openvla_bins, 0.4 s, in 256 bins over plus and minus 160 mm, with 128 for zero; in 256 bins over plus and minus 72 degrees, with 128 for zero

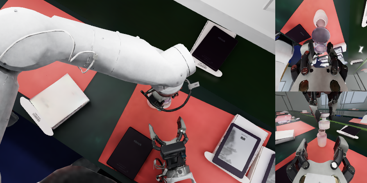R 87 95 888, -24 -96 17, 97 -23 7, 94. L 84 23 852, 5 30 95, 86 -50 11, 40. Camera 1017, 0 -26 -97

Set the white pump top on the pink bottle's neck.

129 129 131 126 130 129 201 130 129 131 131 123 127 0
